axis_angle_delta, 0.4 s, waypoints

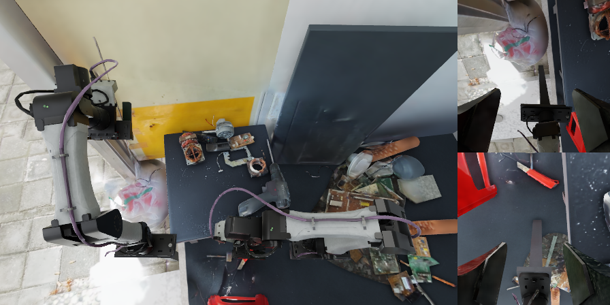R 9 -62 426, -2 24 -97, 100 -3 -3, 68. L 269 358 654, 46 2 -89, 2 -100 -1, 87. Camera -92 32 1255, 46 -1 -89, 1 -100 2

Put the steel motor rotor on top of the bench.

right position: -4.8 5.0 -4.0; rotation: 0.22 -0.12 0.97 11.9; gripper: 6.8
left position: 0.0 0.0 0.0
